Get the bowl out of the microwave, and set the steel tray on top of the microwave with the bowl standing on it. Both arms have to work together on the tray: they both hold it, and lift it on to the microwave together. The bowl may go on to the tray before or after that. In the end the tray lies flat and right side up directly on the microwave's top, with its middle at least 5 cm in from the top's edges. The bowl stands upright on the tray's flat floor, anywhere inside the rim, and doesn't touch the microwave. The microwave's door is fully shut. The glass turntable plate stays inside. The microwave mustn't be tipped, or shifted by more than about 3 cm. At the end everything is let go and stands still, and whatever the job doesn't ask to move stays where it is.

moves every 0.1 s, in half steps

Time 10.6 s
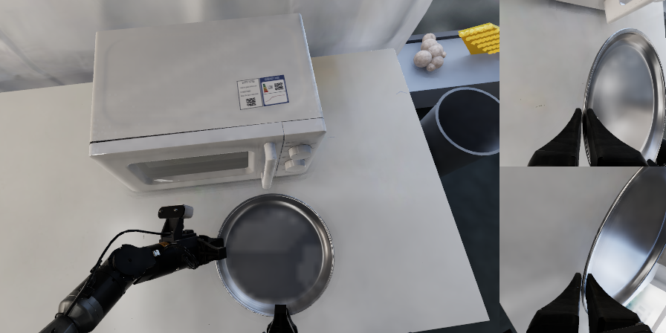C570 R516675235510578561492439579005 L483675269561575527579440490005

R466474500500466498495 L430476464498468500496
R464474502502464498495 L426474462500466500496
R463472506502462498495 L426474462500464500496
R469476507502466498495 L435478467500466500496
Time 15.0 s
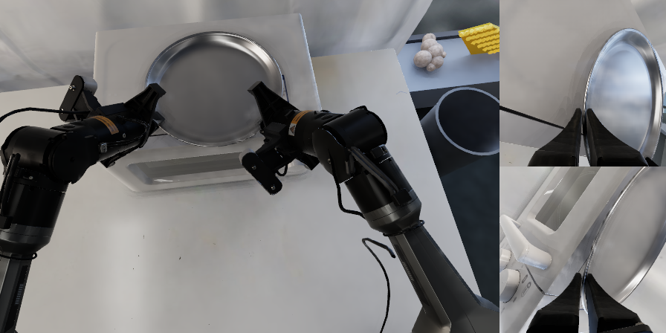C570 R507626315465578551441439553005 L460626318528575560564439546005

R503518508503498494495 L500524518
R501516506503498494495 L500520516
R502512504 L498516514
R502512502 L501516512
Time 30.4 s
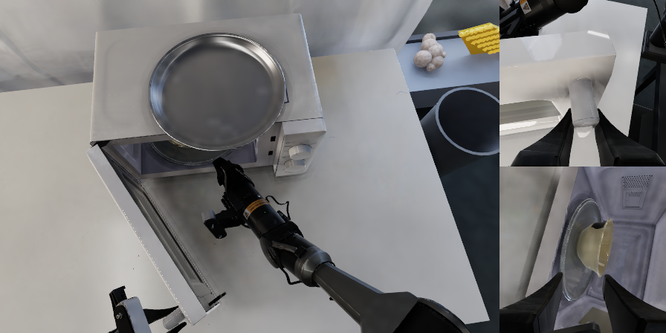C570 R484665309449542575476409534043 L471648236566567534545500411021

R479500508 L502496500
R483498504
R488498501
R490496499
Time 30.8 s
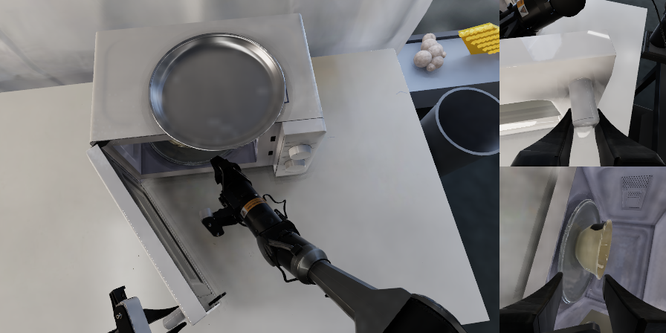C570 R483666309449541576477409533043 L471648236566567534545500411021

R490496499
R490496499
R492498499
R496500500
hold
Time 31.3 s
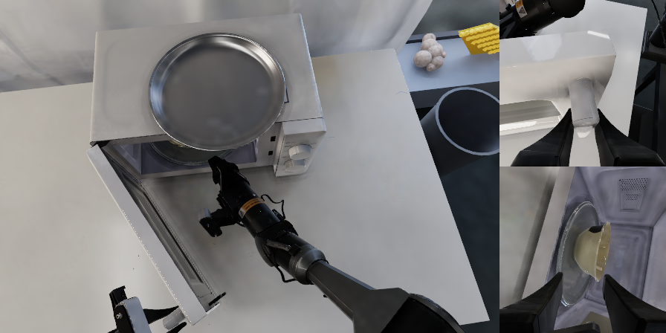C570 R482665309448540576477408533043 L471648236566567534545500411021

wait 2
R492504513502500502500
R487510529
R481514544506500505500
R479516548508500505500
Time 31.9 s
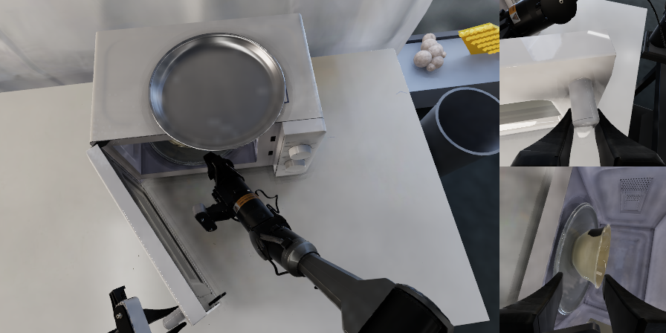C570 R478667313448538576479408531043 L471648236566567533545500411021

R488510539506500503500
R488504535
R488500533
R489502529
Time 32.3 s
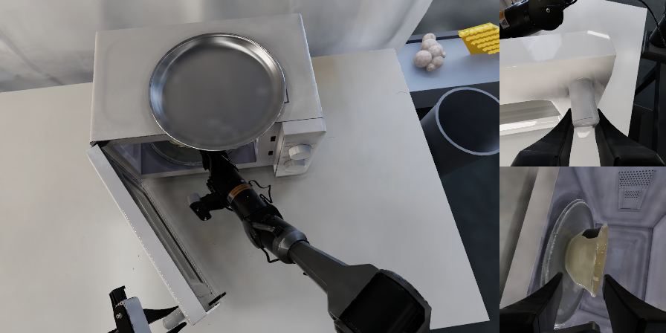C570 R475668319447535577481406529043 L471648236566567533545500411021

R493506525
R494508521
R496506520
R496506518
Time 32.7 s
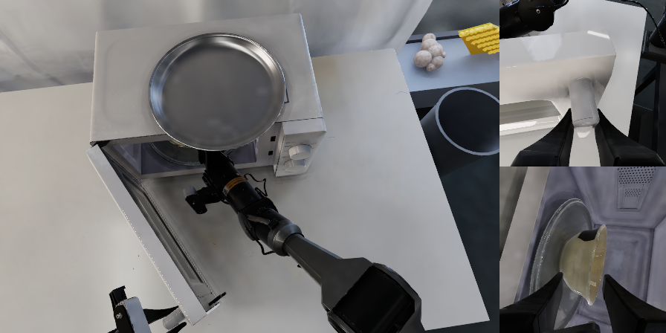C570 R473668322447535577481406529043 L471648236566567533545500411021

R498506518
R498506518
R500506516
R503506510
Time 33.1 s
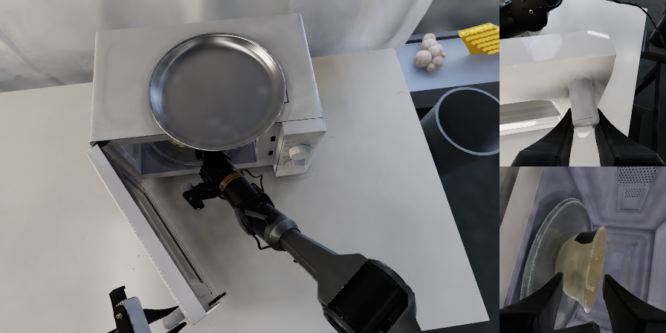C570 R471668324446535577480406528043 L471648236566567533545500411021

R505506507
R508506505
R508506503
R508506503
R508506503
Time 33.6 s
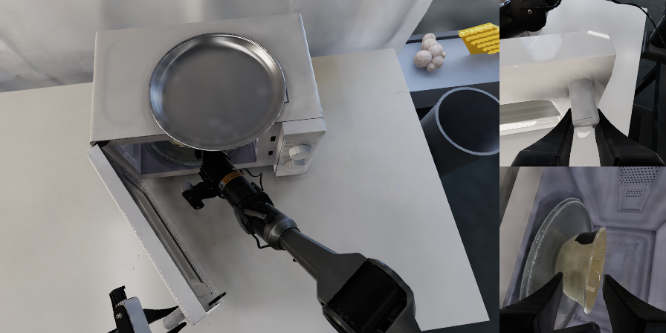C570 R471668324447535577480406528043 L471648236566567533545500411021

R508506503
R506504503
hold
hold
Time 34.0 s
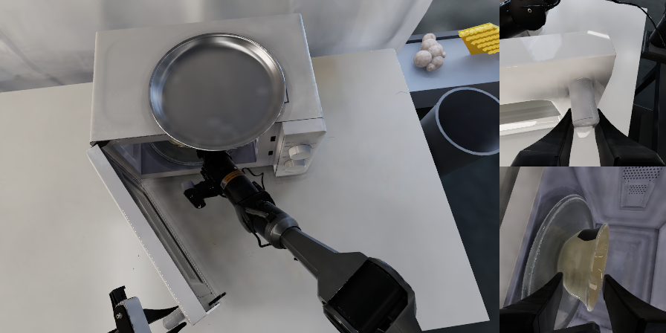C570 R472669325447536577479407529043 L471648236566567533545500411021

hold
hold
R502500498502500502460
R506500499502500502460
R506500499500500502471
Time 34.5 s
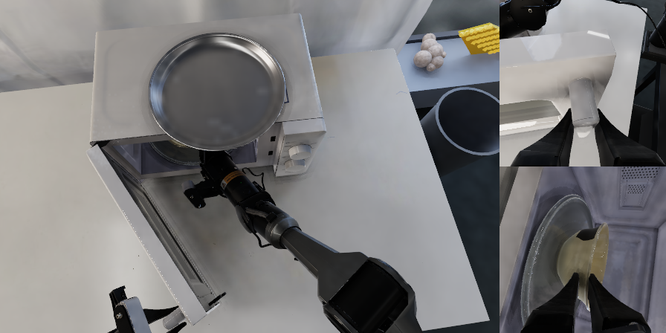C570 R472669325447536577480407530008 L471648236566567533545500411021

R506502499500500500490
R504494498502500500494
R504494496502500500494
R510488485502500500494
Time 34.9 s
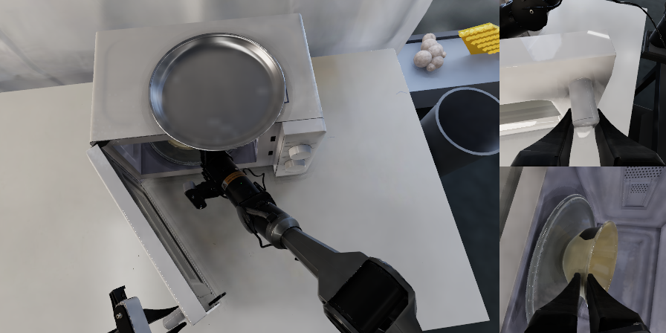C570 R473669325447537577480407530006 L471648236566567533545500411021

R515480472
R521472460
R519464452
R520458448506500503494
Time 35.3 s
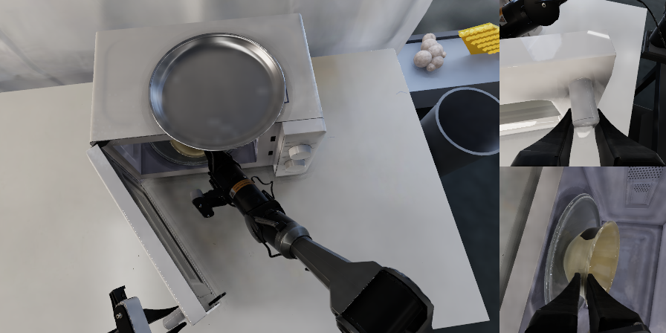C570 R477669319449540576478408533006 L471648236566567533545499411021

R516452447508500505494
R506452464509500505494
R505454472511500507494
R505454476513500508494
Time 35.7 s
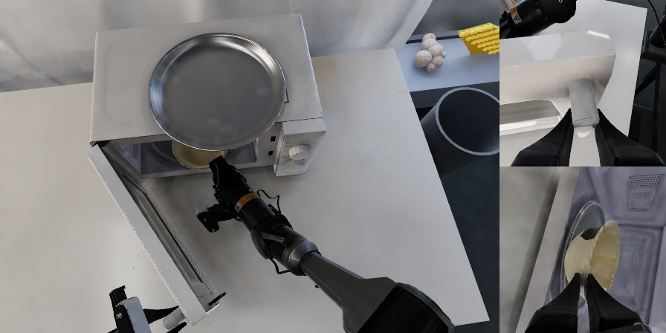C570 R480669311449542575476409535006 L471648236566567533545499411021

R507454477513500508494
R502454482513500509494
R500454486513500509494
R497454488513500509494
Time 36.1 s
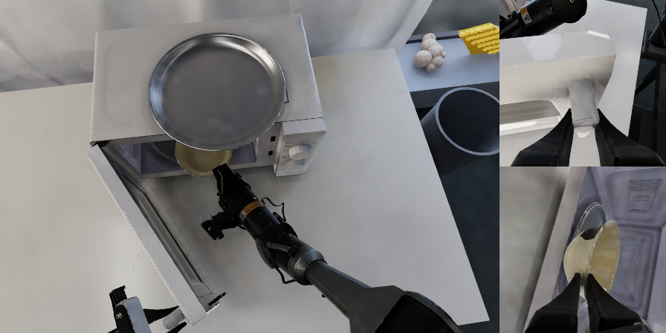C570 R482669308449542575476409535006 L471648236566567533545499411021

R499454488513502509494
R499454488513502509494
R499454488513500509494
R497454494513500509494
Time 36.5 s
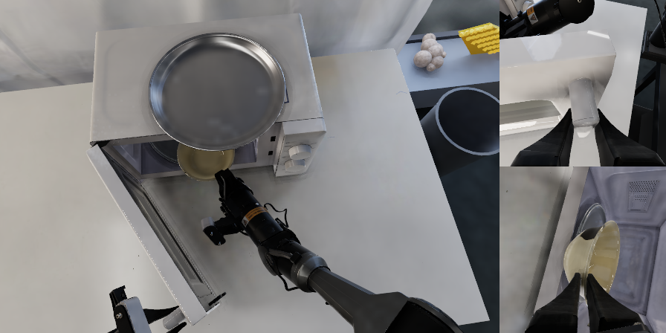C570 R483669305449542575477409535006 L471648236566567533545499411021

R494456499513500509494
R492456501513500509494
R492454503513500509494
R492456501511500509494
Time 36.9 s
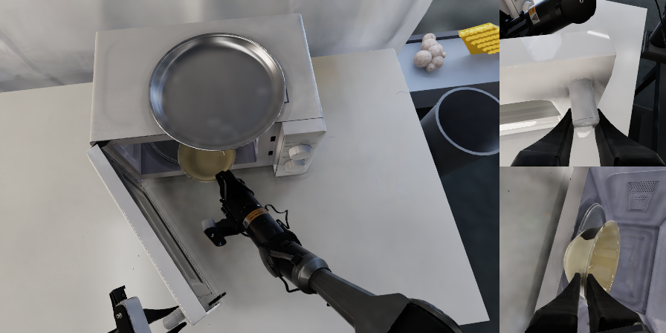C570 R484669305449542576477409534006 L471648236566567533545499411021

R492456503511500509494
R492462503511500507494
R496476504508500505494
R498488502
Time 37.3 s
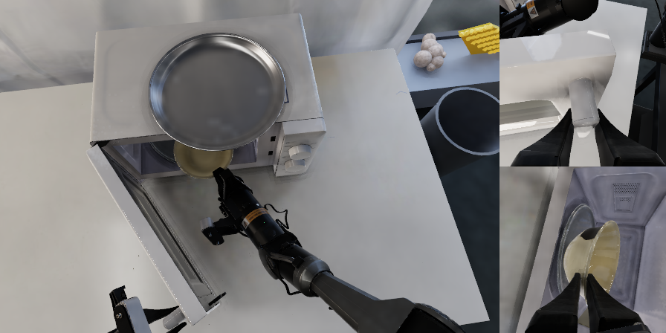C570 R483663305448536578480407530006 L471648236566567533545499411021

R498496500
hold
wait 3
R515494477498498498494
R529488453496496498494
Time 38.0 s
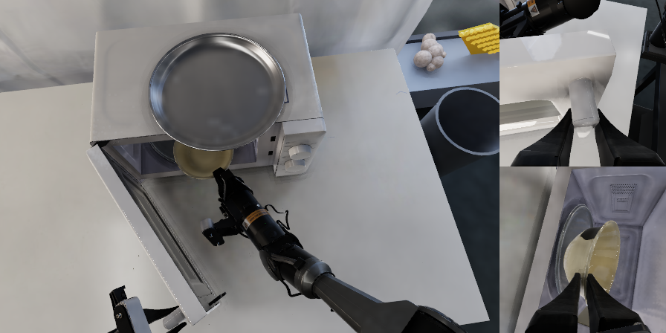C570 R484662304448535577480406529006 L471648236566567533545499411021

R545484435494494495494
R550488429491494495494
R552492429491494493494
R554492432491494495494
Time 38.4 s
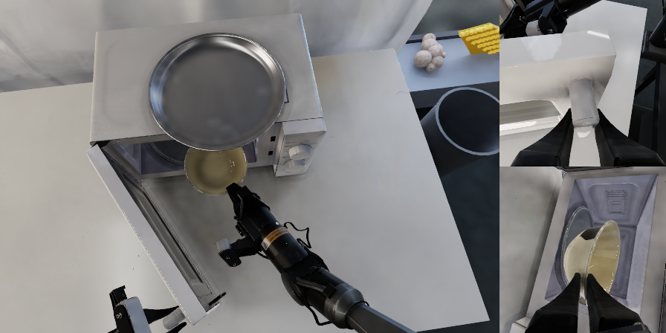C570 R491657294446537576479407531006 L471648236566567533545499411021

R556492432491494495494
R558490434492496497494
R557488436494496499494
R559484438494496499494
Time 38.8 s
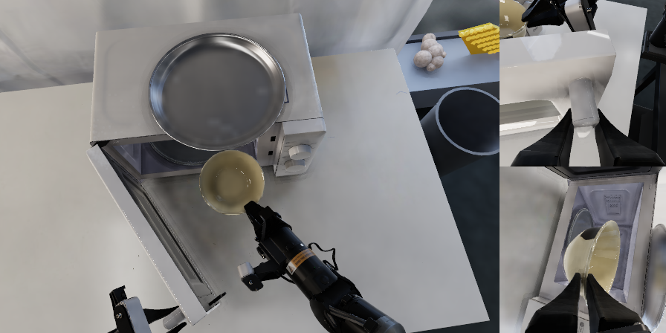C570 R501652283444538573479408532006 L471648236566567533545499411021

R559482440496496500494
R567468437500498504494
R578454436503500508494
R576432448507502513494
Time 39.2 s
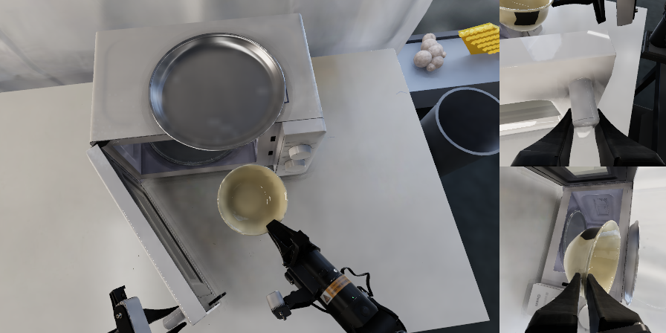C570 R511643272440532573484406529006 L471648236566567533545499411021

R568418463510504515494
R545408493509506511494
R526402517507506509494
R499404548500506500494
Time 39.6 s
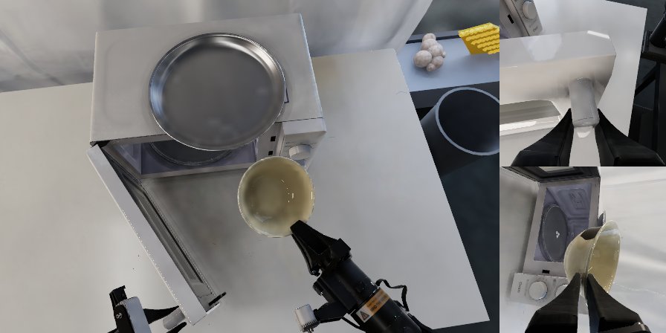C570 R518626271440523577493403523006 L471648236566567533545499411021

R480408570494504495494
R469434579489502491494
R463462580483502488494
R464480574483500486494
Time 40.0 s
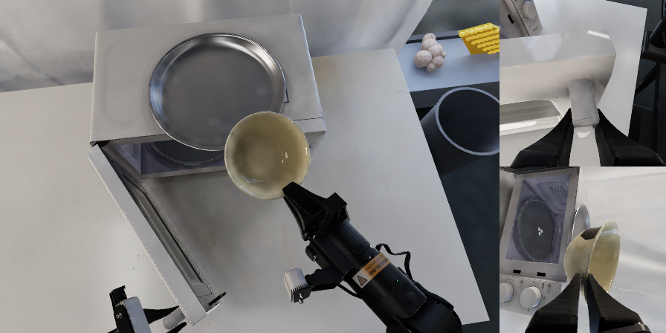C570 R513612283442526577491404525006 L471648236566567533545499411021

R461490576481500486494
R461492578481498486494
R461494578481498486494
R463500580481498486494
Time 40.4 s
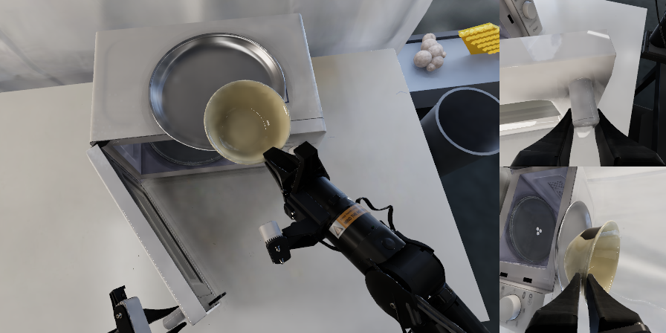C570 R506608295443535574484407532006 L471648236566567533545499411021

R461504582481498486494
R465508581481498486494
R465518581482500484494
R467526579482500484494
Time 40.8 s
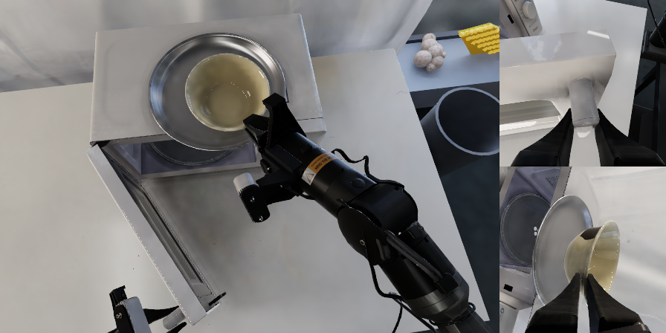C570 R499607307445544570477410538006 L471648236566567533545499411021

R474530568481500486494
R482536556483500488494
R487538545487500492494
R490538539489502493494
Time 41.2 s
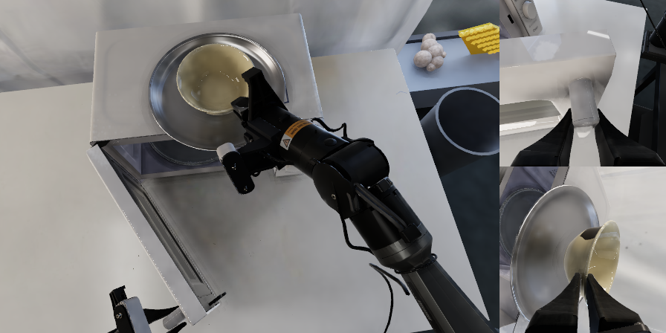C570 R495610315446551567472414543006 L471648236566567533545499411021

R495530526491502495494
R498528520492502495494
R498528514494500497494
R498528514494500497494
